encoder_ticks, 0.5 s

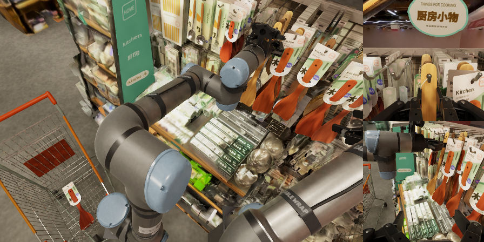R joints -147 -61 -100 -112 148 -94, 219 -415 1416, 69 49 -53, 57 -82 -1, 88. L joints -123 -106 -91 9 88 0, 573 -284 1418, 82 -56 -14, -57 -82 1, 27. Camera -125 8 1884, 55 3 -84, 7 -100 1
377,1349,915,769,3729,981,88,652,845,1010,2146,3053,2045,27

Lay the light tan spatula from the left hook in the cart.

377,1349,915,769,3729,981,88,654,910,1050,1889,3053,2054,0
